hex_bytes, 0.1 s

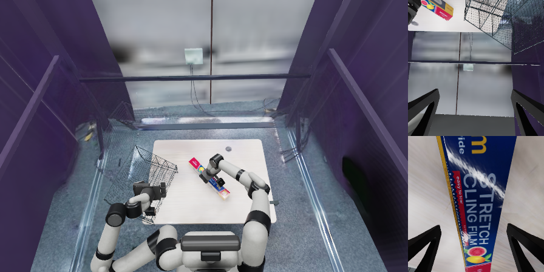R 11 1270 562, -12 98 14, -74 0 -67, 82. L -245 913 372, 0 62 78, -100 1 -1, 89. Camera 1323, -1 82 57, 100 2 0

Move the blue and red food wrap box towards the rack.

80780382080080080017E800800800800800800039
